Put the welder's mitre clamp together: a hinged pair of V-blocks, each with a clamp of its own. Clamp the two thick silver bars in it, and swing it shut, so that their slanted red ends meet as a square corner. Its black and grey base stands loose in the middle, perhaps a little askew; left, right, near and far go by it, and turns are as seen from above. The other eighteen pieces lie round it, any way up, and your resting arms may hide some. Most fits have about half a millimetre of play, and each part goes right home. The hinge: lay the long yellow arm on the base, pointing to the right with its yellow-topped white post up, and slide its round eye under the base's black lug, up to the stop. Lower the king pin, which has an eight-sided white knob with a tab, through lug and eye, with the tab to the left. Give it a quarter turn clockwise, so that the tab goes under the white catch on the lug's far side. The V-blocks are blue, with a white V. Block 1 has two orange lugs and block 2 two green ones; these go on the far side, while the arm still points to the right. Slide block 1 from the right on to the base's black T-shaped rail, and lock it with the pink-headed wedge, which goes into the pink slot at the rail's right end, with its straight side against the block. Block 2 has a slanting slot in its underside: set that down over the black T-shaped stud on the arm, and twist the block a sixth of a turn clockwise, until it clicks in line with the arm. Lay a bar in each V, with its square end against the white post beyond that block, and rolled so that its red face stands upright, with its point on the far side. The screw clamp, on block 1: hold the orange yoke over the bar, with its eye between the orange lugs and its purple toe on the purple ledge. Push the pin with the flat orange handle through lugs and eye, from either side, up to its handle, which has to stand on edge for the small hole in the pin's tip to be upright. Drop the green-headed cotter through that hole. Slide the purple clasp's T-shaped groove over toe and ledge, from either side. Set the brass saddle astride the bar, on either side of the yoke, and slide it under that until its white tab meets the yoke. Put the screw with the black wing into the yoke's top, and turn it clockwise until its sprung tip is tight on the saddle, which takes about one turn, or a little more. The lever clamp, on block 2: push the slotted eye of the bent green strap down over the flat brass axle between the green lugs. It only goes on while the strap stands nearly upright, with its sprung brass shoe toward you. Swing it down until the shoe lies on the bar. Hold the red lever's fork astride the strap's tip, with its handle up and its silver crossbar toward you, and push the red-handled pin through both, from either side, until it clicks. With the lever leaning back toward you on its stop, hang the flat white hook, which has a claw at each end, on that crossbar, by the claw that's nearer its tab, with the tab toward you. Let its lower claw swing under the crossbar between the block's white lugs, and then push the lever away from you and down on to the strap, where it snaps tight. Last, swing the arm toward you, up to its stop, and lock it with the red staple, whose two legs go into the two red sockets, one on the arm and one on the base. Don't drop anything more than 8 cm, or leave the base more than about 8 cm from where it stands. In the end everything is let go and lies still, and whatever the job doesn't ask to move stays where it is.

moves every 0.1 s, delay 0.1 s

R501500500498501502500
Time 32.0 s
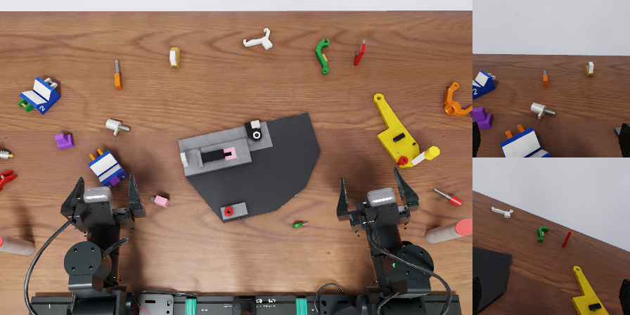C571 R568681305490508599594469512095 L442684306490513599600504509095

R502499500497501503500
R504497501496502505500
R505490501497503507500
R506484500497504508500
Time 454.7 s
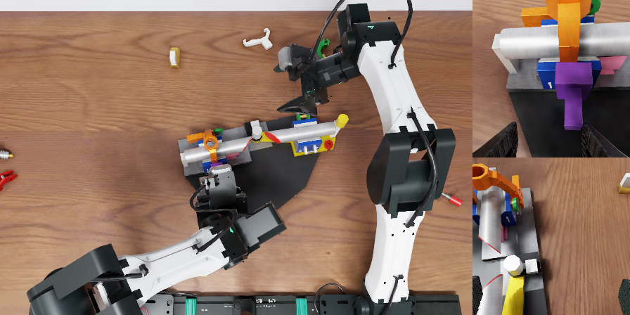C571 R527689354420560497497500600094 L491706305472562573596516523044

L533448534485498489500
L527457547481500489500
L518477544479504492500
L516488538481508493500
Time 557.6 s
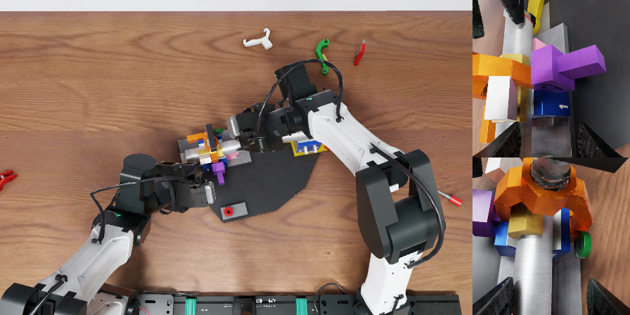C571 R504706333426568499478478595050 L485709315558560556514560421040

R501520490495500497500 L506474517508499498500
R501520490495500497500 L506474517508499497500
R501520490495500497500 L506473517508499497500
R501521490494500497500 L506474517508499497500
R501520490495500497500 L506474517508499497500
R502518492495500497500 L506474517508499497500
R503514494496501498500 L506474517508499498500
R502513494496501498500 L506474517508499498500
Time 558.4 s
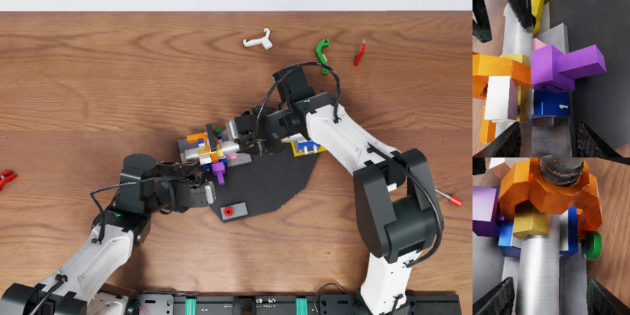C571 R504708332427568498478479595050 L485709315558559556515560421040

R502513494496501498500 L505476515508499498500
R503512494495501498500 L504479513507499498500
R502512494495501498500 L504479513507499498500
R502512494495501498500 L504479513507499498500
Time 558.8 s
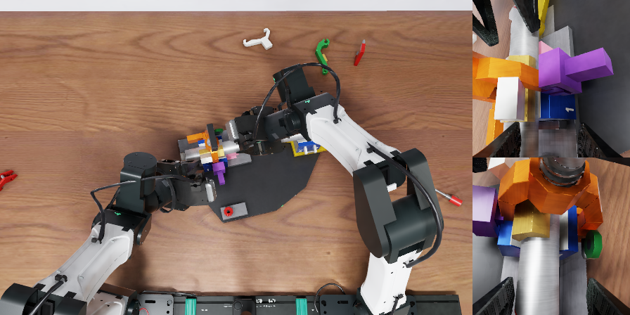C571 R504709332427568498478478595050 L485708316558559556515560422040

R502512494495501498500 L504479513507499498500
R502512494495501498500 L504479513507499498500
R502512494495500498500 L504481511506499498500
R502511494496500498500 L504484508505500498500
R502507496 L503489505503500499500
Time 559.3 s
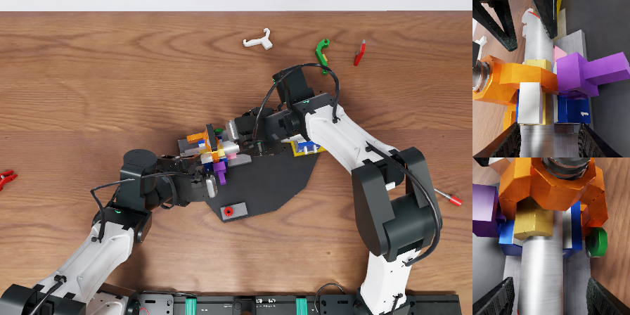C571 R504711332428569497478481596050 L486704319558555560516564425040

R501504497 L500497501
R501503497
R501503497
R501503497
R501503497 L496502496499499501500
R501503497 L493505493498500501500
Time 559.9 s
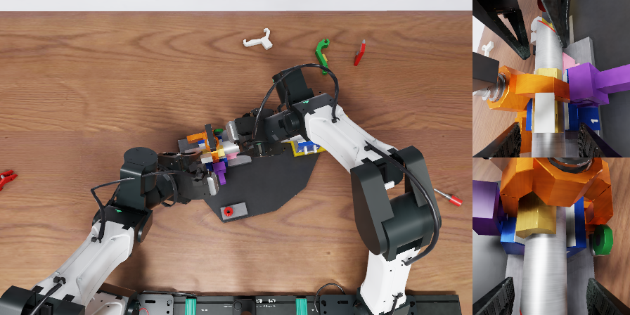C571 R505711332428569497478481596050 L487703319558554560516565426040

R501503497 L492508491497499502500
R501503497 L493509492496500502500
R501503497 L494509493497500502500
R500502498 L495507495
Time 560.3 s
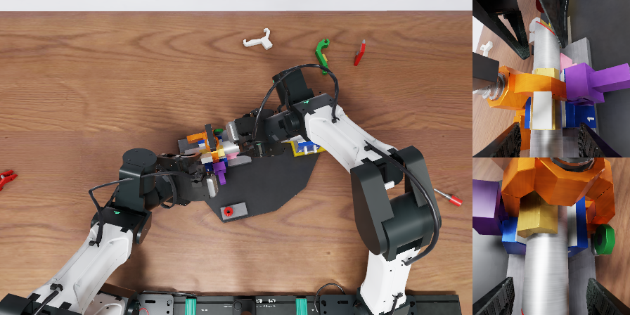C571 R505711331428570496478482596050 L486703318558556559516563424040

R500502499 L495505496
L495504496500500501500
L496503497
L496503497
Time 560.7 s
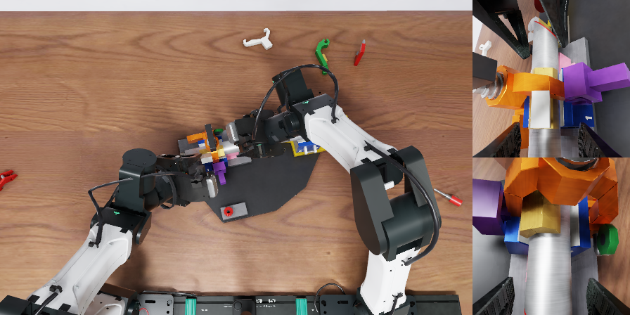C571 R505711331428570496478482596050 L486702318558555559516564425040

L496503497
L496502497500500501500
L496502497
L496502497
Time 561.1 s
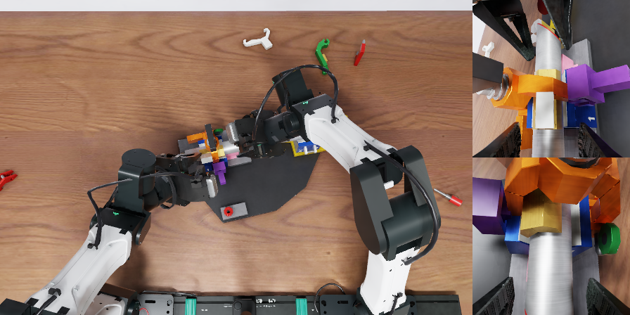C571 R505711331428570496478483596050 L486701318558555560516565425040

L496502497500500501500
L496501498
L496501498
L497501498501500501500
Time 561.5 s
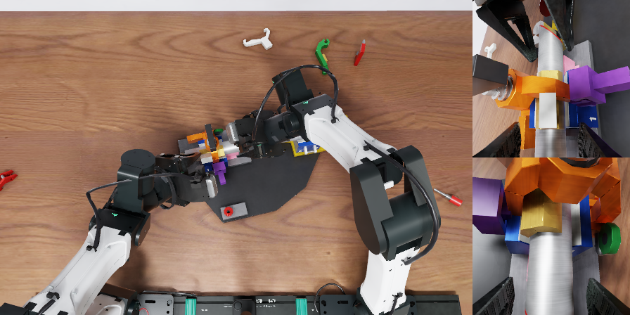C571 R505711331428570496478483596050 L486701318559554560517565426040

L497501499
L496502499
L496503499
L496503499
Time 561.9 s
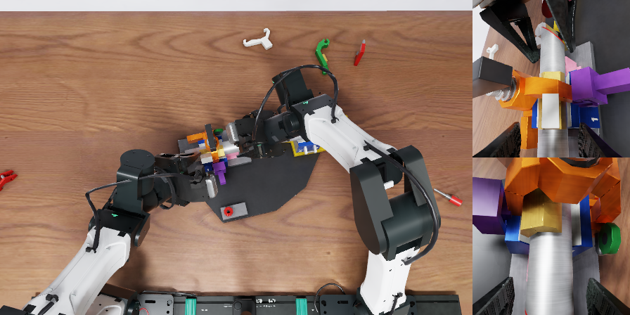C571 R505711331428570496478483596050 L486700318559554561517566426040

L496503499
L496503499
L497503498
L497503498
L497503499
L497504499
L497504498
L497504498
L497504498
L497504498
L497504498
L497504498
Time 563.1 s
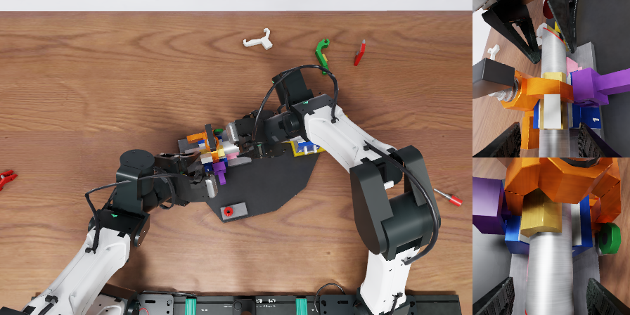C571 R505711331428570496478483596050 L486700318559553561516566427040

L497504499
L497504499
L497504499
L497504499
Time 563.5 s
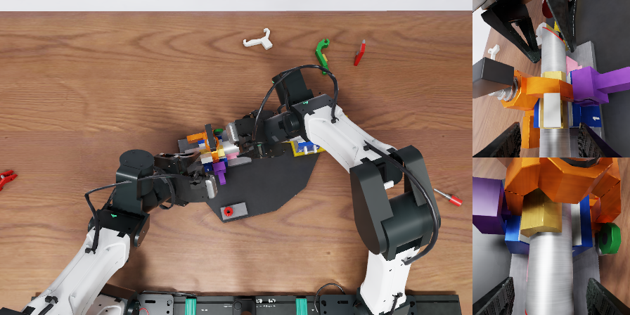C571 R505711331428570496478483596050 L486700318559553561516566427040

L498504499
L498504498
L498504498
L498504498
L498504498
L498504498
L499504498
L500504498
L500504498
L500504498
L500504498
L500504498
L500503498
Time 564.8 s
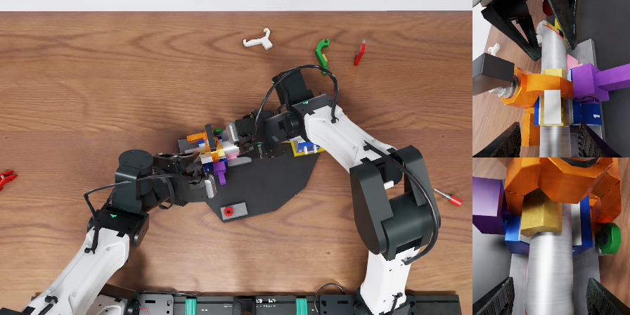C571 R505712331428570496478483596050 L486700318558554561516566427040

L500502499
hold
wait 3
L501502501499500499486
L502503502498499499486
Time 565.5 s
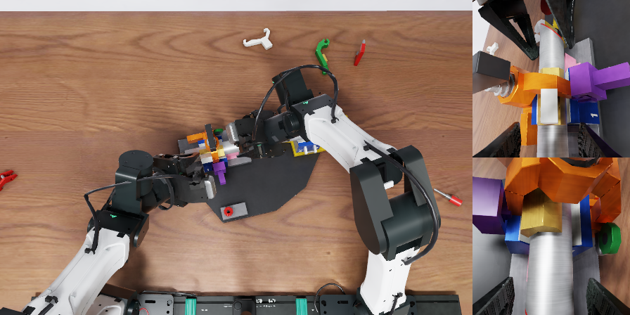C571 R505712331428570496478483596050 L486700318558554561516566427033

L503504503498499499493
L504503504
L505501506498499498500
L505501506498498498500
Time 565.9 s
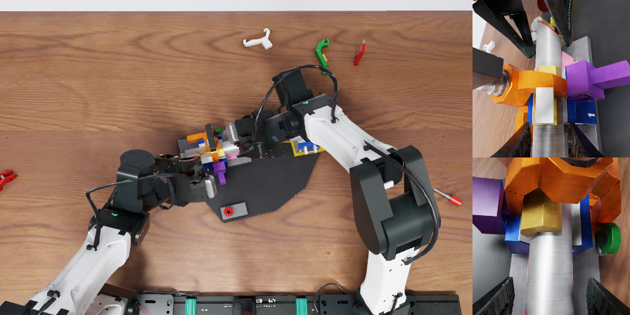C571 R505712331428570496478483596050 L486702318558555560516564425026

L506499507
L507497509499499498500
L506496508
L506494508
